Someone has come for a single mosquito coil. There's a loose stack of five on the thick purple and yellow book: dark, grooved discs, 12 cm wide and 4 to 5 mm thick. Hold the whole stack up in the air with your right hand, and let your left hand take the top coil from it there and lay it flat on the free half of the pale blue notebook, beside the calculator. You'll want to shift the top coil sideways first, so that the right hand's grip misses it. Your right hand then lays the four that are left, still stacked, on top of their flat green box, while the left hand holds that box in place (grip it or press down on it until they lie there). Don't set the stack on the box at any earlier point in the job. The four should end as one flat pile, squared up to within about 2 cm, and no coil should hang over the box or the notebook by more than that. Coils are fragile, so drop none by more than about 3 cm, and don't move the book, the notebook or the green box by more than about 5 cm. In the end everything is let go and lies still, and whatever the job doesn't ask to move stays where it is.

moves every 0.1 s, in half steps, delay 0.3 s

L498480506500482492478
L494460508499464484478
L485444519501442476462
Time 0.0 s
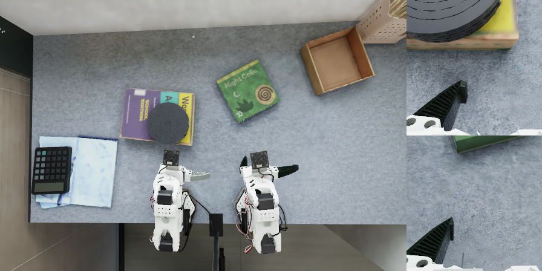C586 R524665242494587549599497516114 L473672240505588547599502485114

L481442525502428470475
L476454531504424468466
L472468535504422468478
L464482534504420470474
L456488536503422472484
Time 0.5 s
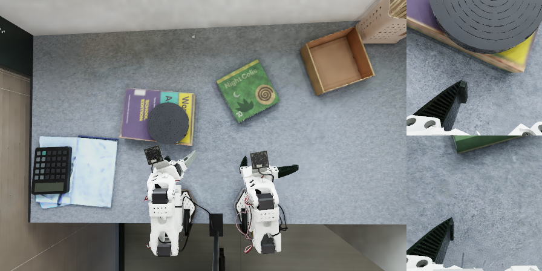C586 R524665242494587549599497516114 L469662244501588547591480536065

L448490535503422474479
L442490535505420474486
L438492535507418472477
L436492535509420474484
L448504535507434476485
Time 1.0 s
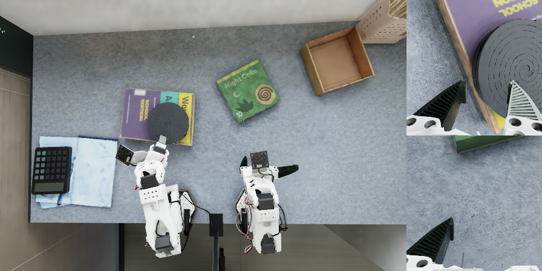C586 R524665242494587549599497516114 L459659252491588546542462582032

L462514536505448480492
L474528529503464484495
L483538523503476490500
L491532512500488494500
L496520504
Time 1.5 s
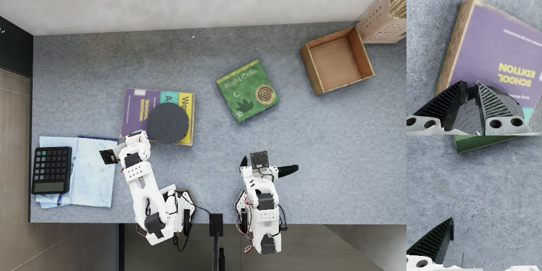C586 R524665242494587549599497516114 L447661261483589541480456587005

L498514500
L498512498
L498508496
L498506496
L498506496
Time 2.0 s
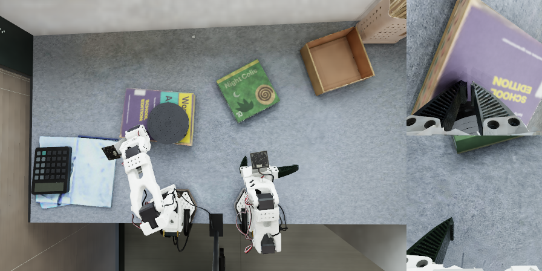C586 R524665242494587549599497516114 L445666265482588544473453584002

L500506496
L498506496
L500506496
L500504496
L498504496
L500504498
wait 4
L504506500498504500500
L508510500496508500500
L516508505496512500500
L522510505496514500500
L528510505496516500500
L538508510496520500500
L544508510496522500500
L546508508496524500500
R500498502500498498500 L548508509496524500500
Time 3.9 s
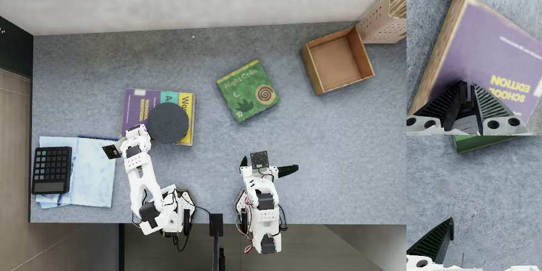C586 R524665242494587549599497516114 L446666266483587546476451584002

R498496504500494498500 L550508507494524500500
R489482523505472488487 L548508503494524500500
R480468543511452479487 L548508503494524500500
R469462552513440473483 L538510498494518500500
R465460556516436471490 L530508498494514500500
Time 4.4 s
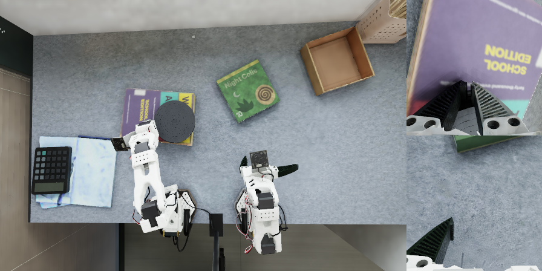C586 R523664243494587549597493523111 L454666269489587548488451586002

R459460560518436469487 L524508495494512500500
R455464560520436469491 L522508495494512500500
R449474559522436469486 L514504493496508500500
R445480561526438469490 L512498493496506500500
R438488569530440470485 L503486490500502500500
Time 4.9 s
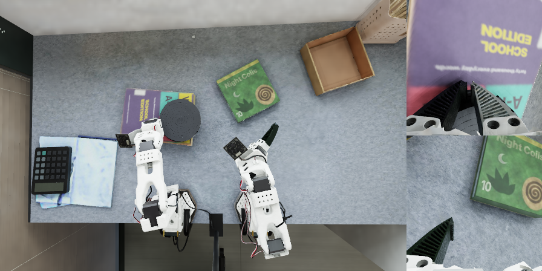C586 R516655256488582556568466565090 L456666270491587549491451587002

R432492576536442472490 L491474489504496502500
R426496576539446474486 L477462489518488505507
R422496576541450474490 L467452488530484508507
R435498555533458478486 L463450480541480514511
R450498535527468481490 L459446474549478519508
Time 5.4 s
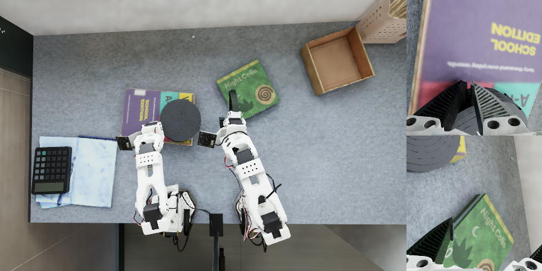C586 R499652276475568569509431572069 L455663267489587549489450586004

R467512510511476481494 L462448470549478521511
R482528495495482480500 L466450470549478525507
R491538489487488481500 L475460475541484522511
R494540492483492483500 L483468481533488520508
R496524494489494489500 L492478492519494511505
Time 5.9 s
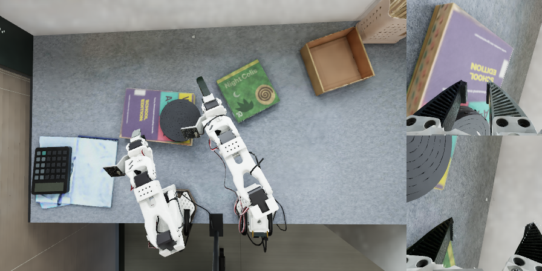C586 R489653284467561572479421557055 L445653260468564570481424562018

R496506500 L500486500510500507500
L502488502506502504500
L500490502504502504500
R496502498 L502488502506502504500
R496504498 L502488502506502504500
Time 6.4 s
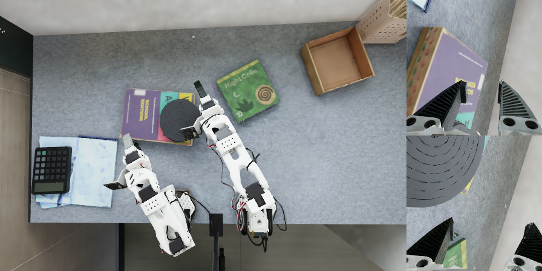C586 R489659282470569566470428562055 L442649256457549576484413547027

L502492502
L502496502
hold
hold
hold
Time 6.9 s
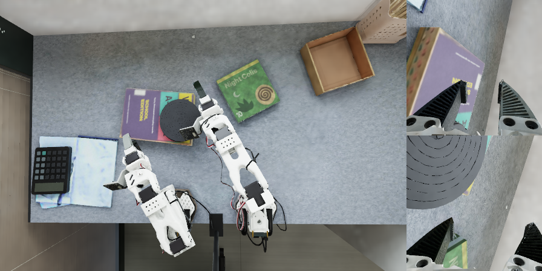C586 R489659282470570565469428562055 L442648256456547576485412546027

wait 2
R498502494498500500500
R497506490494498498500
R493506488494496498500
R489506485494494498500
R481504483496492498500
